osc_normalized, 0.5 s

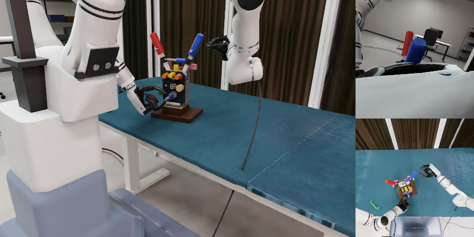R 494 -58 285, -22 97 14, 95 18 27, 0, tips -6 103 108, -25 106 143, -24 69 86, -40 74 73, -55 78 62. L 386 48 94, 89 -46 2, 3 1 -100, 24, tips -13 96 119, 3 119 150, 10 72 83, 28 75 80, 45 79 71. Camera -314 -648 377, 70 63 -35, 67 -74 0

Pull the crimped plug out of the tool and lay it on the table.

[0.000, 0.000, 0.000, 0.000, 0.000, 0.000, 1.00, 0.000, 0.000, 0.000, 0.000, 0.000, 0.000, 0.000, 0.000, 0.000, 0.000, 0.000, 0.000, 0.000, 0.000, 0.000, 0.073, -0.037, 0.004, 0.000, 0.000, 0.000, 0.40, 0.000, 0.000, 0.000, 0.000, 0.000, 0.000, 0.000, 0.000, 0.000, 0.000, 0.000, 0.000, 0.000, 0.000, 0.000]
